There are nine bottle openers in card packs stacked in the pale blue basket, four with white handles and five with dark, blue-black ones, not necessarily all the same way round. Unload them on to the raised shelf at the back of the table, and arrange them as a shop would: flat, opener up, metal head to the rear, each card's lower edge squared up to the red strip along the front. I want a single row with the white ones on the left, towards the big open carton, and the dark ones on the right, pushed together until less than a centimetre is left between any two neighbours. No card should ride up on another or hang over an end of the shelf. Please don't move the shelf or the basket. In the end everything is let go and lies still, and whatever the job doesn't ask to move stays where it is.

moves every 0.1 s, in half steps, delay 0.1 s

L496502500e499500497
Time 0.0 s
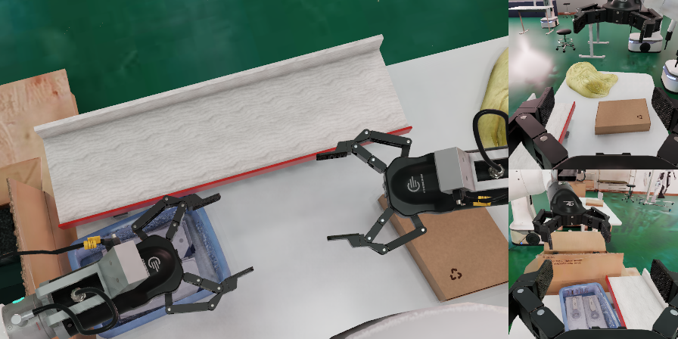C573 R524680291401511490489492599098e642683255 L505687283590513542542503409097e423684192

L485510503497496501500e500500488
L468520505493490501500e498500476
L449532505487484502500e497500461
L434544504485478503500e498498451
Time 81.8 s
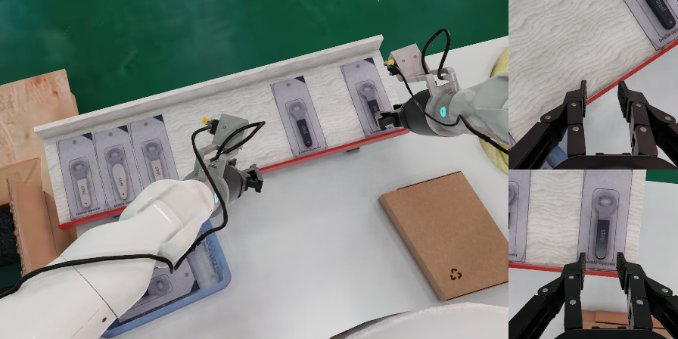C573 R569760350484592535593502536033e625653280 L502764325523588542595490469034e444660243

L430498461500518500500
L433498460502516501500
L434500458502518501500
L435500456503520502500
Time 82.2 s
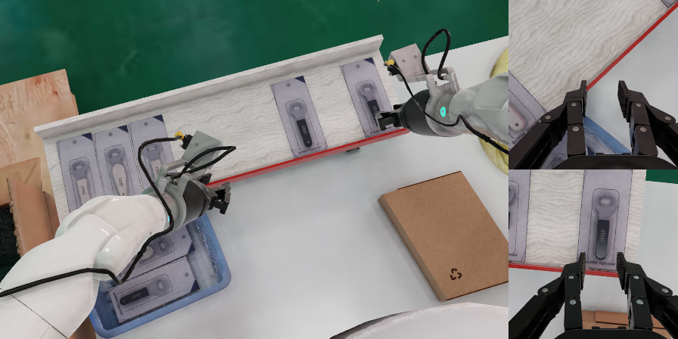C573 R569760350484592535593502536033e625653280 L490764317528588539588493453034e433659233

L455500474503506499500
L454502472502506501500
L452500464504518505500
L435502456504516505500
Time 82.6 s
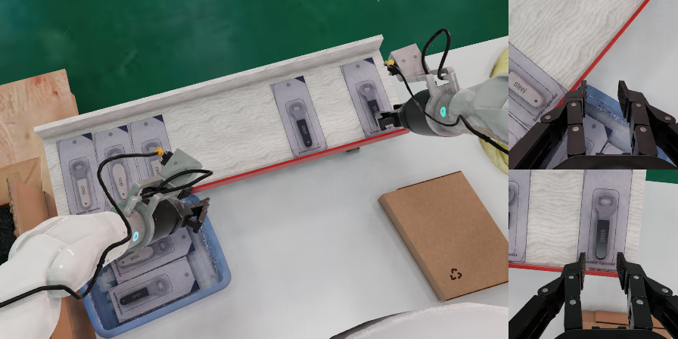C573 R569760350484592535593502536033e625653280 L481763311531587538581496442034e427659225

L454502472502506501500
L454502472501508503500
L451500465503516506500
L435502456503516506500
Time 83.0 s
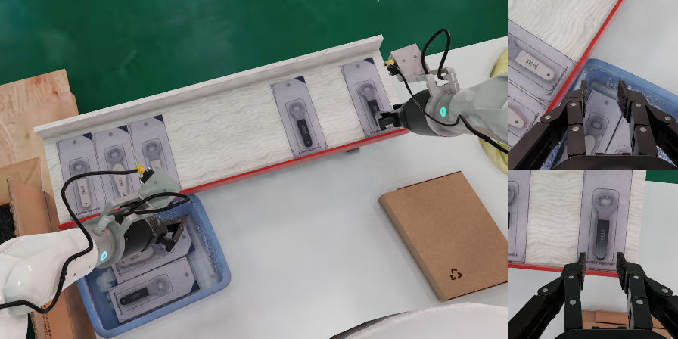C573 R569760350484592535593502536033e625653280 L472764304532587537574501433034e422660217

L457502471501508503500
L456504473499508502500
L453506465501520503500
L438510456500518504500
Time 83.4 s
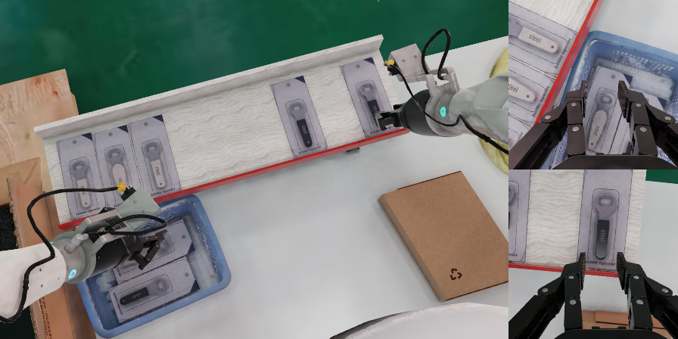C573 R569760350484592535593502536033e625653280 L462764297533588534565505424034e420660211

L453532462500518504500
L463552472500520504500
L474558474498520503500
L493554487497514501500
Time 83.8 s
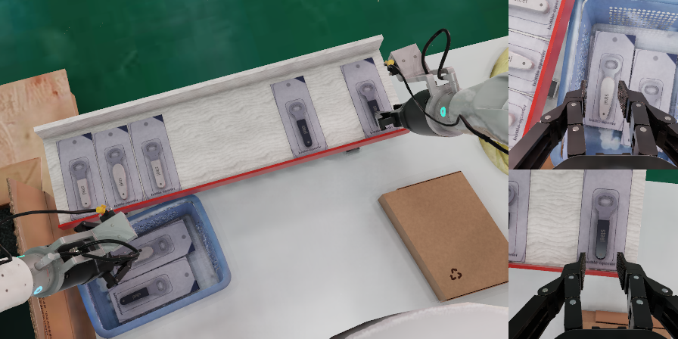C573 R569760350484592535593502536033e625653280 L452771290534589530552508415034e420663210

L504548497500510500500
L510540499500508500500
L504534500500506500500
L503524504
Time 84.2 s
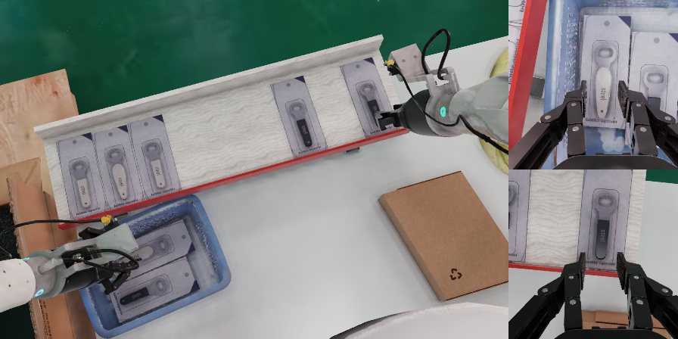C573 R569760350484592535593502536033e625653280 L451780289535590526545509411034e423668214

L506520501500502500500
L504516500
L501516503500504500500
L498516503
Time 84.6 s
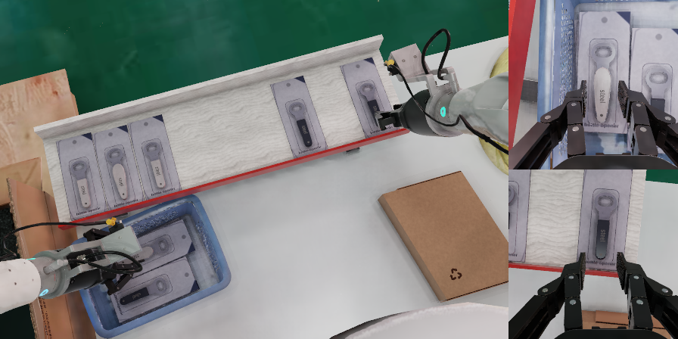C573 R569760350484592535593502536033e625653280 L451784289536590526543509410034e424670215

L505514503
L506514501500502500500
L502508501
L501502503
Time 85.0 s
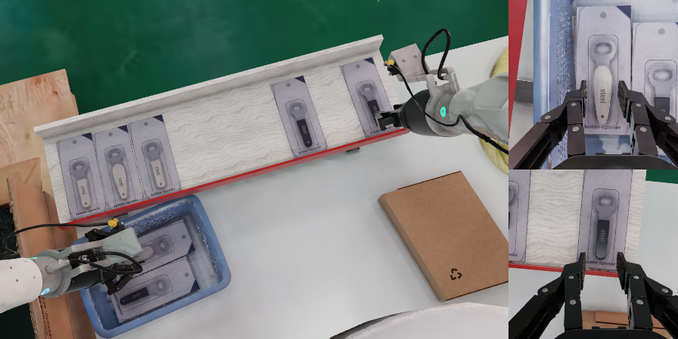C573 R569760350484592535593502536033e625653280 L452787289536590525541509409034e426672217

hold
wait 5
L499510502
L500518500
L504520497
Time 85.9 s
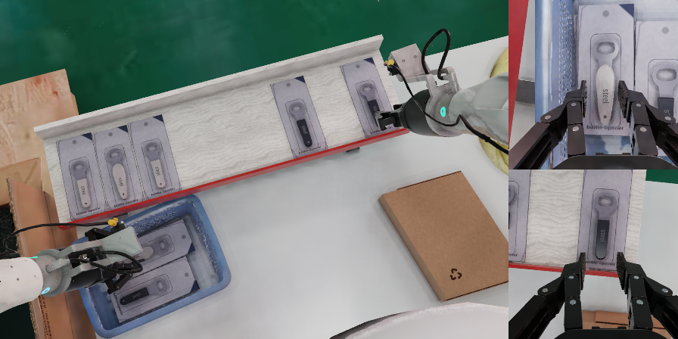C573 R569760350484592535593502536033e625653280 L451788290536590525541509409034e426673218

L504518497
L503512499
L503512499
L503512499
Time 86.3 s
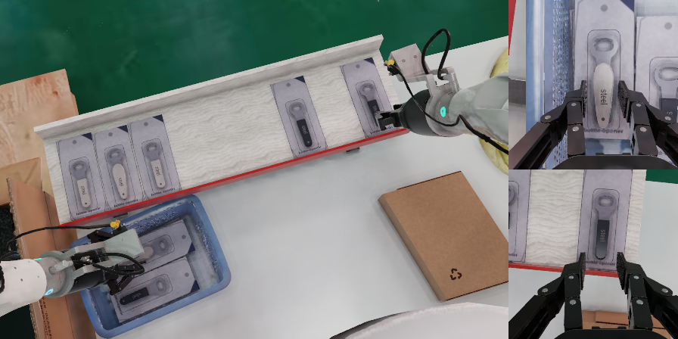C573 R569760350484592535593502536033e625653280 L451791289536590525541509409034e428675218

L504514497
L504508497500502500466
L501504498500500500466
L500502500500500500478
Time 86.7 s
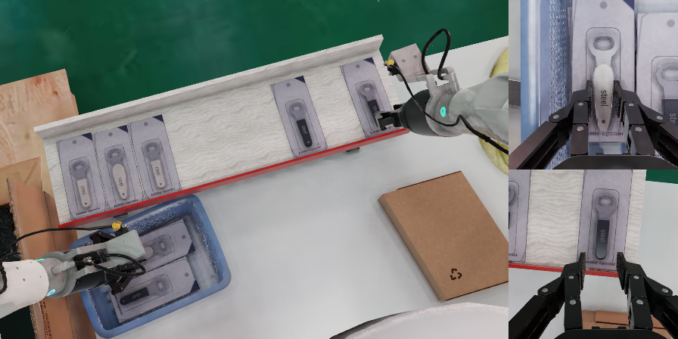C573 R569760350484592535593502536033e625653280 L451793289536590525541509409021e428676219

L500502500500500500481
L501500498500500500481
L501500498500500500481
hold
